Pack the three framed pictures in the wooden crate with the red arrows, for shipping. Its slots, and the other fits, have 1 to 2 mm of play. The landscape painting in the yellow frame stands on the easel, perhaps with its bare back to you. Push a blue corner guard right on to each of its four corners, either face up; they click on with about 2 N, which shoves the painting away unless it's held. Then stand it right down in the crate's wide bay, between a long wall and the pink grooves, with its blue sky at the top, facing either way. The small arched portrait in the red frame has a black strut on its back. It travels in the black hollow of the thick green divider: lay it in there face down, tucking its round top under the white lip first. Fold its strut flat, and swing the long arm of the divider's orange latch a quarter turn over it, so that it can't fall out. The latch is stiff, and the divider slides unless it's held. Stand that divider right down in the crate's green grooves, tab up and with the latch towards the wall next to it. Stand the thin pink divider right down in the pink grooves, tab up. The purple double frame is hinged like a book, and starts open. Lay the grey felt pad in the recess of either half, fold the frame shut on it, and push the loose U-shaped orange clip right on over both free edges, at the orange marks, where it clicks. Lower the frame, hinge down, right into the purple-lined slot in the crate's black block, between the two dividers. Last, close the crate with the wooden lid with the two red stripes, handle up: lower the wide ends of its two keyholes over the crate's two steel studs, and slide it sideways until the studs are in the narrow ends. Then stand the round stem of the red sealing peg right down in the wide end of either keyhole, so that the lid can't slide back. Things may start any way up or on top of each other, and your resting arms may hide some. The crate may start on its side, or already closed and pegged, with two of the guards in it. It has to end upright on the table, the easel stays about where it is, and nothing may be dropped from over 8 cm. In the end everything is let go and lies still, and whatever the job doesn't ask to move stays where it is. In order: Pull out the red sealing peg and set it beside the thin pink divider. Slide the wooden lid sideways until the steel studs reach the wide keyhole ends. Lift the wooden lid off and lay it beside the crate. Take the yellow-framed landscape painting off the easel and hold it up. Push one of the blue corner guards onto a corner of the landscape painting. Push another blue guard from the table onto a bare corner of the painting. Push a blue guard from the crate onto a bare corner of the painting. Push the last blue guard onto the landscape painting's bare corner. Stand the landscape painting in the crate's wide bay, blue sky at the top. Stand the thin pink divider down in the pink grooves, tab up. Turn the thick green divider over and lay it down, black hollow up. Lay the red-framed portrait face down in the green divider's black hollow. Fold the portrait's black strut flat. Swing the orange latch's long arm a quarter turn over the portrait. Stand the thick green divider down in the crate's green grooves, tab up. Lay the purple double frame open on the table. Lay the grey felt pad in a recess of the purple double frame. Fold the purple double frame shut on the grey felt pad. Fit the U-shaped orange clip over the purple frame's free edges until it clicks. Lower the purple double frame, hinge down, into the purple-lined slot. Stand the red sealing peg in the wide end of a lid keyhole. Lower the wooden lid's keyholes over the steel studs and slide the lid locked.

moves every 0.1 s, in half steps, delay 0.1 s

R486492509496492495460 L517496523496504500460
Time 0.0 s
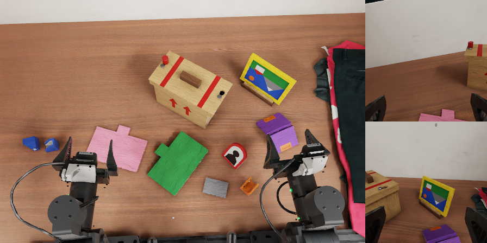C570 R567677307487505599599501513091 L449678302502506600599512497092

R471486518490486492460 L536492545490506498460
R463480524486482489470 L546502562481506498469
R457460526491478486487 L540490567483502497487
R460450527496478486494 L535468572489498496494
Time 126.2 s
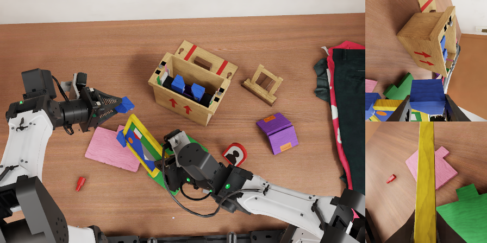C570 R487700294427560534566546559012 L464684327576553539544415530035

L520498495497504488490
L520498495498504490490
L518498496498504490490
L518498496496504491490
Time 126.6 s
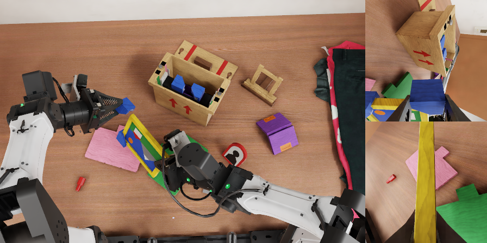C570 R487700294427560534566546559012 L464684326576552539542415531035

L514498496497504493490
L510500498497502495490
L504502500
L502504499
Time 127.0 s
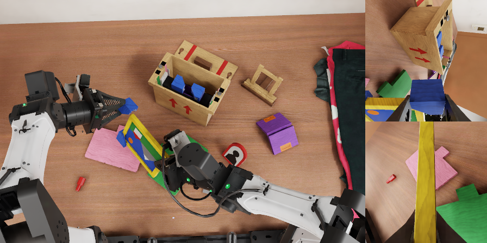C570 R487700294427560534566546559012 L466683326578549538540413530035

L500504500
L500506500
L500506500
L500506500
L500506500
L498504501
L498504501
L498504501
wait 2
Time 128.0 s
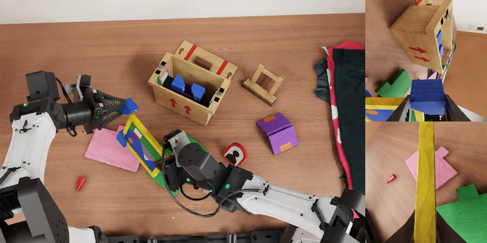C570 R487700294427560534566546559012 L467683326579549537539413531035

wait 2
L501502497502502499490
L505502496
R501500502 L507504490505504497490
R499498503 L510504489508506498490
R497490508503502503490 L511508482505506497490
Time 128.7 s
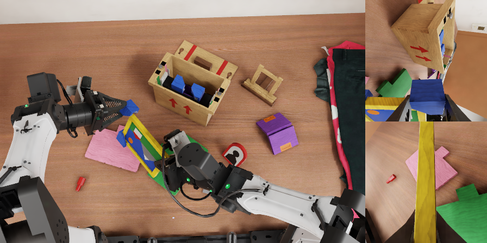C570 R487700294428560534566546559012 L467685325579549536539413531035

R495482513504504505490 L511510477505506497490
R495478513505504506490 L512512474506504499490
R493476514507502506490 L512510474506504499490
R491466519509504509490 L512510473503502501490
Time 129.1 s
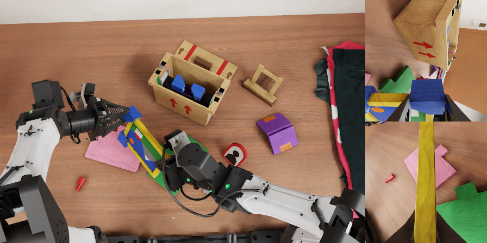C570 R488700294428561534567547558012 L468689322581548535538413531035

R489458525512504512490 L510510473
R487452528515506513490 L508512474500502504490
R486446531515506513490 L507512477495502504490
R489456525514506511490 L504506485497502503490
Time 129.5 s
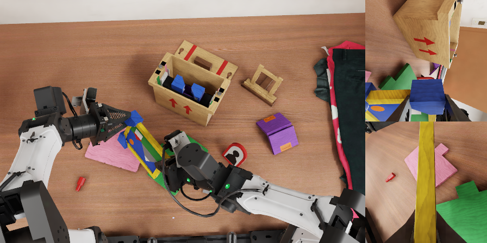C570 R488701293428561533567547558012 L469690320581546536537412529035

R491464519510504508490 L502502490
R492470517510502507490 L503500492502502504490
R493474514510502507490 L501498493
R494478511507502506490 L500494496503500503490
R495484509506502504490 L501492497504500505490
R496490506505500502490 L501492497
R497494503 L499488498506500504490
R497494503 L499488498506500504490
R497494503 L499490498506500504490
R499494503 L499490498506500504490
R499494503 L499490498
R499494503 L499492498
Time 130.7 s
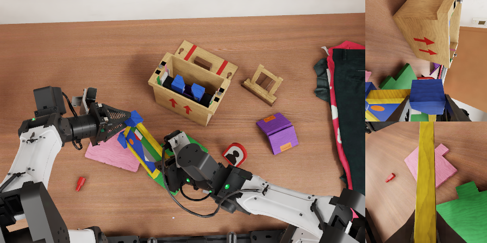C570 R487701293428561534567547558012 L469689320581547536538412528035

L501496497
hold
hold
hold
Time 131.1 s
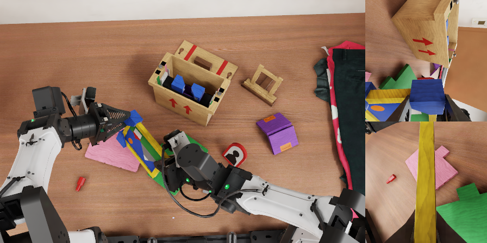C570 R487700294428560534566547559012 L469688320580547537539412527035

hold
L502500499499502498514
L502500499499502498514
L502500499499500498512
R503502497
R503502497
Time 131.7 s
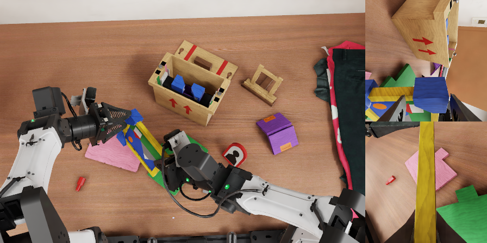C570 R487700294428559535567546559012 L469688319580547537539412526047

R503502497
R503502497 L493488510502498499500
R503502497 L491480518504498500500
R514504502499502498490 L479474512505498502500
R527506505499504498490 L467468509505496502500
R541504499506502495490 L459474508505498502500
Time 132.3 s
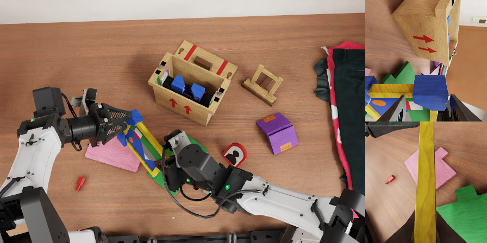C570 R488700294428560535566545559012 L469688318581547535538412530047

R551500496514498491490 L456482509505498502500
R569498492525492488490 L473488513508502503500
R583498493533488485490 L489494514508504503500
R561502498525492486490 L496492515506504504500
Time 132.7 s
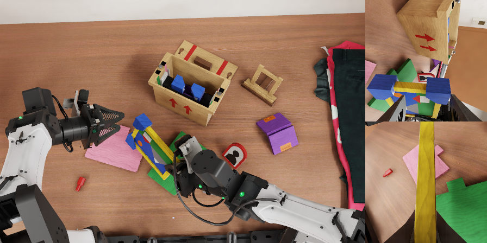C570 R498699291428558538565537566012 L465687317581547535538413530047

R555504499528488485490 L501492513496502502486
R558506497531486481490 L503492512487502501486
R570508499536484479490 L512492508474502501493
R565502503538482478490 L517494508464502503500
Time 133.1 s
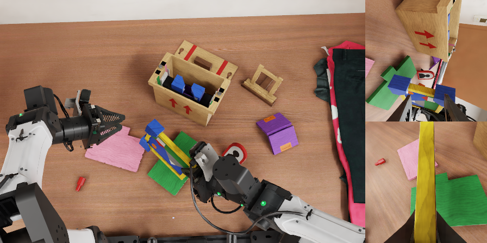C570 R508699290430557543562521575012 L467686316582548530538414535034

R555498510541480479490 L519496507458500504500
R547496511541480479490 L519500507456500505500
R536486521544480480490 L519502507453498504500
R528480527545480479490 L518502505453498504500
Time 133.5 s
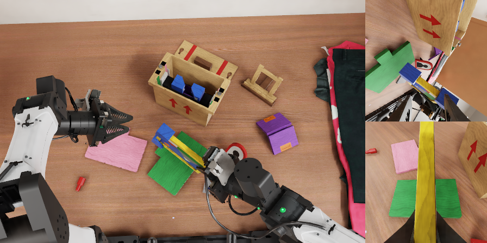C570 R515696292430553549557500582012 L472685314583553517538423552034

R523492531542478476490 L518502505454500506500
R519506531538478473490 L517502503454500506500
R508512523528478476490 L518506505452500507500
R500522509520478477490 L518510505450500506500
